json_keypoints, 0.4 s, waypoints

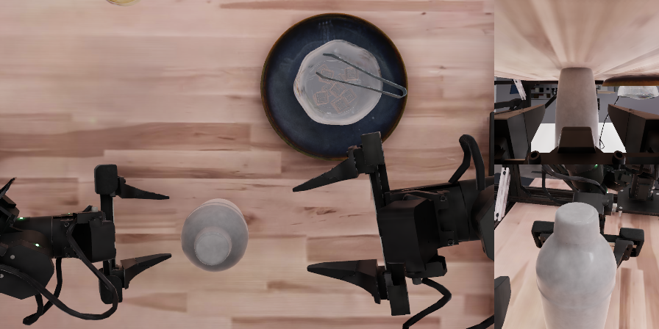R -81 -85 249, -17 93 -33, 98 18 1, 80. L -109 101 61, 4 -94 -34, 100 4 0, 80. Camera -3 -6 722, -2 -2 -100, 0 -100 2
{"right": {"points": [-60.4, -196.9, 288.1, -130.1, -94.6, 248.7, -32.0, -76.2, 249.3]}, "left": {"points": [-113.9, 213.8, 102.3, -59.6, 102.9, 61.7, -159.3, 99.2, 61.2]}}

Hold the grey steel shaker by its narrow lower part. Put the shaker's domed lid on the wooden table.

{"right": {"points": [-61.8, -174.7, 278.4, -136.0, -77.8, 233.6, -38.7, -55.4, 232.2]}, "left": {"points": [-114.1, 213.7, 102.4, -59.7, 102.9, 61.7, -159.5, 99.1, 61.1]}}
